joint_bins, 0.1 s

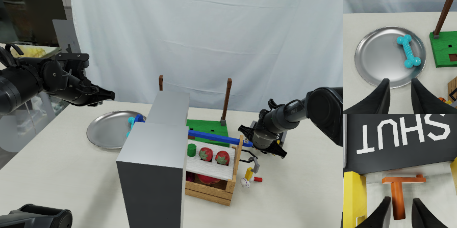R joints -10 116 -62 -57 19 100, 447 -215 42, 56 -13 -82, -49 -85 -20, 20. L joints -2 57 -49 0 40 0, 289 293 267, 74 4 -67, 5 -100 0, 21. Camera -176 -22 566, 81 17 -56, 20 -98 0

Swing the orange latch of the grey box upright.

129 128 127 129 134 124 50 128 128 128 128 128 128 57
